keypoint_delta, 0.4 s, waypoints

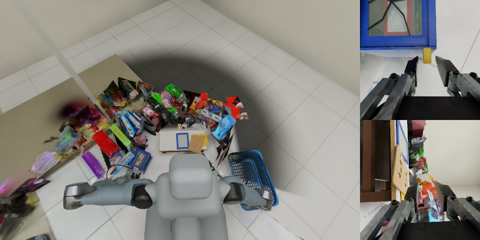R 186 1446 431, -46 0 89, 0 -100 0, 30. L -358 1518 296, 18 89 43, 92 1 -40, 30. Camera 1647, 0 88 47, 100 1 0

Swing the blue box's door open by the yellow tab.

R503457494500505501500496501 L500502502504500498495500502
